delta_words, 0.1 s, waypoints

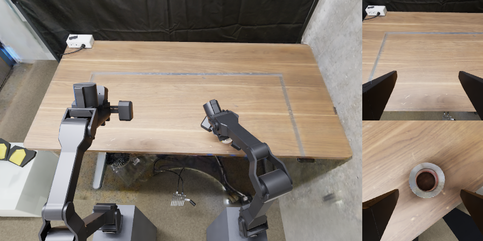R 184 847 442, 28 90 33, 79 -2 -61, 86. L -250 631 446, 3 64 77, 100 -1 -3, 84. Camera 917, -1 86 52, 100 1 0

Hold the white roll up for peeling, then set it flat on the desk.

R right 5 down 14 away 4 ccw 1 L right 9 down 4 tipnear 1 ccw 2 tipright 5 close 3
